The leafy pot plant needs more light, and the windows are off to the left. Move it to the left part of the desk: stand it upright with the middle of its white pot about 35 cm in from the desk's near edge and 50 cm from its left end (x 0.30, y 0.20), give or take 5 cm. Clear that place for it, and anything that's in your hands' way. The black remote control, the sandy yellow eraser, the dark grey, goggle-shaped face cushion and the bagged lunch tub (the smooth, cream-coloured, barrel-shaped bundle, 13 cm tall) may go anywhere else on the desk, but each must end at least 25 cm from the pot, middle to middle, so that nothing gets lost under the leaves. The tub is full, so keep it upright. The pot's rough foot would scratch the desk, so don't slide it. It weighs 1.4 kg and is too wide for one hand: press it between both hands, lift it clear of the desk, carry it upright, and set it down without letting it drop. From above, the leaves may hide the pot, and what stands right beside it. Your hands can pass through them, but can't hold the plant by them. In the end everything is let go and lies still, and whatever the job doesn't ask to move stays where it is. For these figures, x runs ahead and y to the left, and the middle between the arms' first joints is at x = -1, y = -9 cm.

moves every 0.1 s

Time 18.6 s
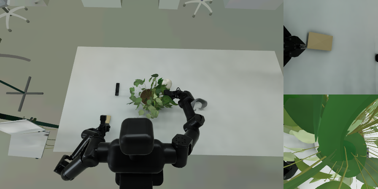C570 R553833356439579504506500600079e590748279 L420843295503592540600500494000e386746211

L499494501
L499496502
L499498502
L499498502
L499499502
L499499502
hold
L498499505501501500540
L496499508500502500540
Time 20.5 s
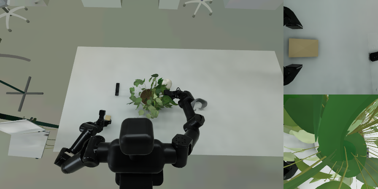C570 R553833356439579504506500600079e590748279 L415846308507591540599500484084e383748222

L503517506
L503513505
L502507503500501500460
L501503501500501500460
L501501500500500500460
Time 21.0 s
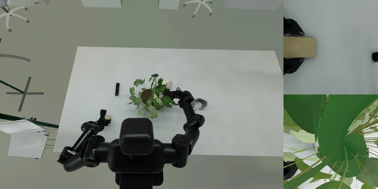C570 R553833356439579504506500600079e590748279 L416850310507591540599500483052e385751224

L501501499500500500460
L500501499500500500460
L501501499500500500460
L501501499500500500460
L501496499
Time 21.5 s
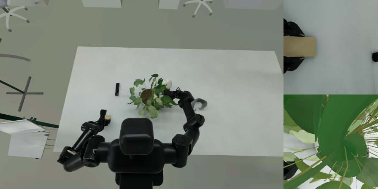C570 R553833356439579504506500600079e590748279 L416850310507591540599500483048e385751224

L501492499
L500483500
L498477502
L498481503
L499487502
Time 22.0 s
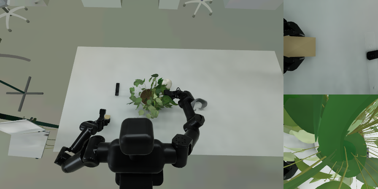C570 R553833356439579504506500600079e590748279 L417842309507591540599500483048e383748223

L499494500
L499497501
hold
L499499501
hold
L499499501
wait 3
L507499499500503500490
L515499498500506500490
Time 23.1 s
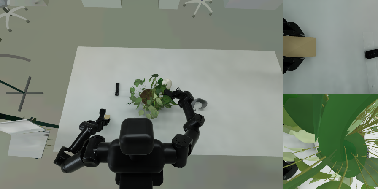C570 R553833356439579504506500600079e590748279 L418841309507591540598500481048e382748224

L534499495500515500490
L549499493499522499490
L561498492499526499490
L565498492500528500490
L570497491500530499490
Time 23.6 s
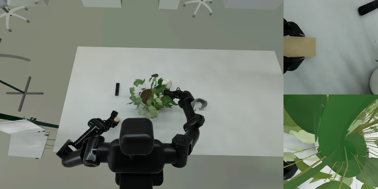C570 R553833356439579504506500600079e590748279 L443841304522592533582500443048e383750233

L570497490500530499490
L569496492501529499490
L570496491500530499490
L570496491500530499490
L569496492501530499490
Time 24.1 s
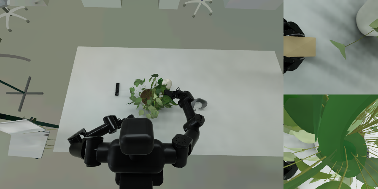C570 R553833356439579504506500600079e590748279 L477839298537591517543500410048e392758251

L564499491501529500490
L560501491500528500490
L542509494500519500490
L525517499501511501490
L508522499500505501490
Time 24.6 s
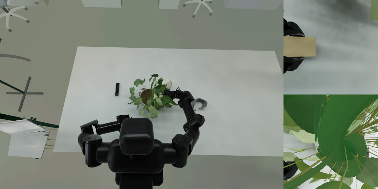C570 R553833356439579504506500600079e590748279 L499843294541591504510500401048e405761267

L503520499
L498518499
L500514498
L501507498500500500526
L500503499500500501526
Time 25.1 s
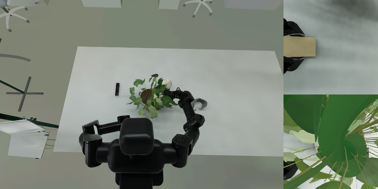C570 R553833356439579504506500600079e590748279 L498849294541591504510500400057e407762267

L501501499500500500523
L501500500500500500508
hold
hold
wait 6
L497493499
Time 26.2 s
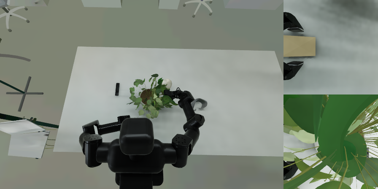C570 R553833356439579504506500600079e590748279 L498849293540591504510500400072e406762268

L494486499
L488471503
L483460508
L487468533501502495500
L493481553501504492500
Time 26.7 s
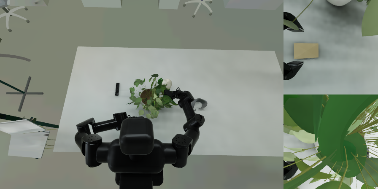C570 R553833356439579504506500600079e590748279 L494836300545589501507498400072e400757271

L490492569502503493507
L491495573502503493507
L491496574502503493506
L493495574502503493500
L493496572501503493500
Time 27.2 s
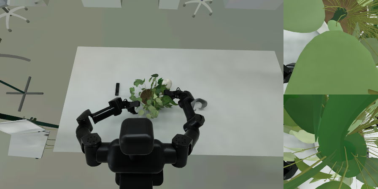C570 R553833356439579504506500600079e590748279 L493834334557582498499499400079e404751283

L493497570501503493500
L493497560501502495500
L493498550501501496500
L496498534501501497500
L496499522
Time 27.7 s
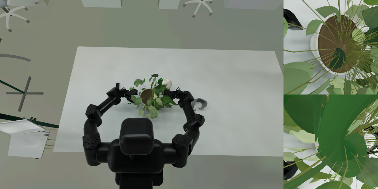C570 R553833356439579504506500600079e590748279 L492833358564577496495500400079e418749293

L498499510
L499499504
hold
hold
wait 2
R493499500500500502500 L504499500
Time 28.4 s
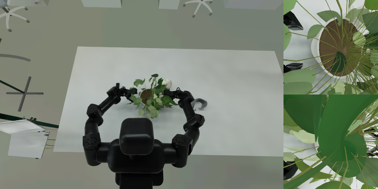C570 R553833356438579504506500600079e590749279 L492833360564577497495500400079e421749294

R485499501500500503500 L509499500
R478499501500499504500 L514500500
R474499501500499504500 L515500501
R475499501500500503500 L514500500
R477498501500500503500 L512500500
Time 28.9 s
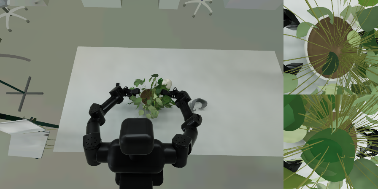C570 R544833357435576504506500600079e587750280 L498832359564577496495500400079e424749295

R481499500 L511500500
R484499500 L511500500
R486499500 L510500500
R486499500 L509500500500500499500
R482496500501499503500 L514497499500501498500
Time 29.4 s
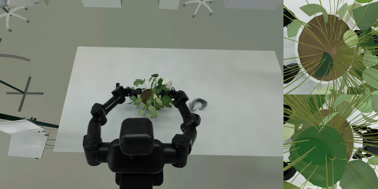C570 R540833357434575504506501600081e586751280 L502833359564577497495500400081e427749295

R478494501501498504500 L520494498501502497500
R475491502502497504500 L526490497501503496500
R472488503503497505500 L531486497501503495500
R473483503503497505500 L529480497502503495500
R476477502502497505500 L527475497502503494500
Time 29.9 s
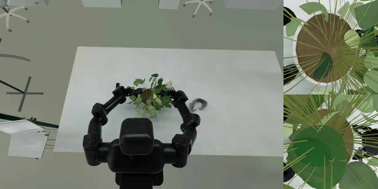C570 R539833357435576504507501600084e586751280 L502833360562578497496499400084e428749296

R476473502502496506507 L528470496502504494500
R477472502502497506500 L529467496501504494507
R477474501502497505500 L529468496501504493500
R477476501503497505500 L529470496501504493500
R477481501503497506500 L528475496501504493500
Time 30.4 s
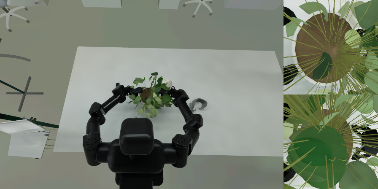C570 R539827357435576504507500600084e590750278 L502828360562578497496500400084e424748296

R477485500502497506500 L528478496502504493500
R477487500502496505500 L528481495501503493500
R478487501502496505500 L529481495501503494500
R478487501502497505500 L529482495501504494500e504496504
R477487501502497505500 L528482496502504493500
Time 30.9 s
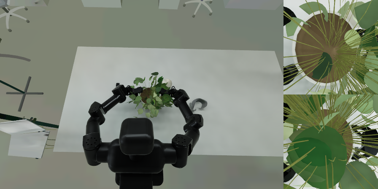C570 R539826357435576504507501600085e590749278 L503827360562578497496499400084e424748296

R476487501502497505500 L527482496502504493500
R476487501502497506500 L527482495501504494500
R476488501502496506500 L527482495501504494500
R476488501502496505500 L527483495501504494500
R476488501502497505500 L527483495501504494500
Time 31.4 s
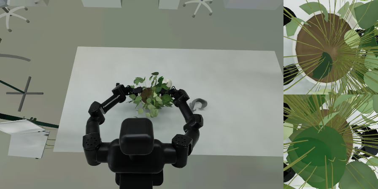C570 R539826358435575504507501600085e590749278 L503827360562578497496500400084e423747297

R476487501502497505500 L527483495501504494500
R476487500502496505500 L527483495501504494500
R477488500502496505500 L527483495501504494500
R477487501502497505500 L528483495501503494500
R473485499502497505500 L524481493501503494500
R470483497503496505500 L521479492501504494500
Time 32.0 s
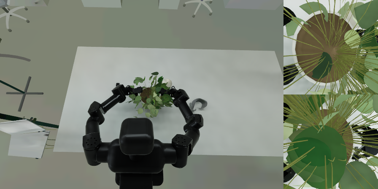C570 R538826357435576504507501600085e591749277 L502826360562579497496500400084e422747296

R462480492503496506500 L513476487501504493500
R456477488502496506500 L506473483501504493500
R450479484501496506500 L500476481501504494500
R448482483502496505500 L498480480501504494500
R447485480502496505500 L496483478501504494500
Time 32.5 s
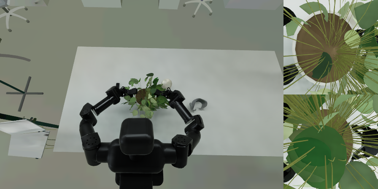C570 R526822352435576504507500600085e592751274 L490823355562579497496500400084e409745292

R446486480502496506500 L495485477501504493500
R446486480501496506500 L495485478501504493500
R445487480501496505500 L495486478501504494500
R445486480502496505500 L495486479501504494500
R445485480502497506500e483514495 L496486479501504494500
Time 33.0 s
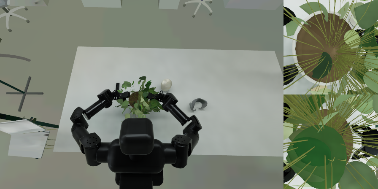C570 R510823345435576504507500600085e589754272 L474823347562578498496500400084e395743284

R445485479501497506500e481514495 L496486479501504494500
R444484479501496506500 L495486479501504494500
R445483480502496506500 L495485479501503493500
R445483479502496506500 L495486479501504493500
R446484478501496506500 L495487479500504494500
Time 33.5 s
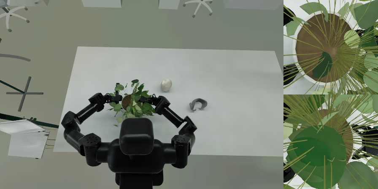C570 R494823338435576504507500600085e582759271 L458823340562578498496501400084e384738276

R446483478501496506500 L495487479500504494500
R446483478502496506500 L495487479501504493500e488496482
R445483478502496506500 L495488479501504493500e489496482
R446483478501497506500 L495489480501504494500
R446482478501497506500 L494489480500504494500
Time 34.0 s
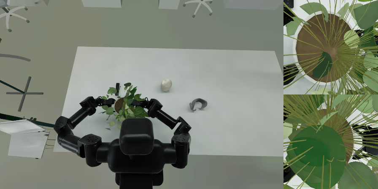C570 R478823330435576504507501600085e574763270 L442823333562578498496500400084e377734267

R446481478501496506500 L494489480500504494500
R446480479502496506500 L493490480501503494500
R446480478502496506500 L493491480501503494500
R446480478501497507500 L493492481500503493500
R447479478501497507500 L492492481500503494500
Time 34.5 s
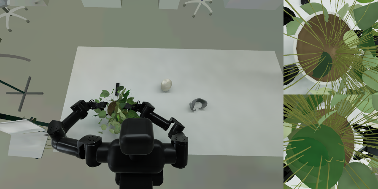C570 R462823323435576504507501600085e564766270 L426822326562578498496500400084e371728261

R447479478502497506500 L491493481500503494500
R447480479502497506500 L491494482501503494500
R448481479501496506500 L491495483501503494500
R461481485501496506500e483498506 L504495488500503494500
R464484487501497506500e486497507 L507498490500503494500
